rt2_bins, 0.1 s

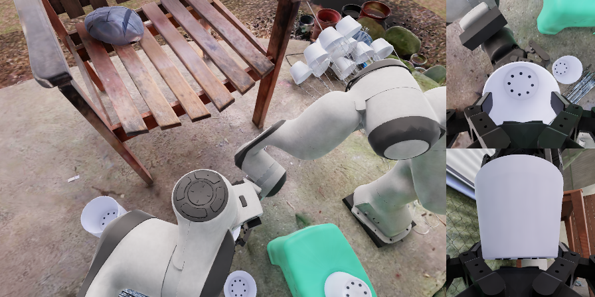R 118 129 278, -40 78 49, 89 46 -2, 85. L 130 107 345, 4 -9 -99, -99 11 -5, 79. Camera 18 156 969, 42 -22 -88, -45 -89 0

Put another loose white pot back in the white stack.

0 128 128 128 128 128 128 0 128 128 132 128 128 128 18
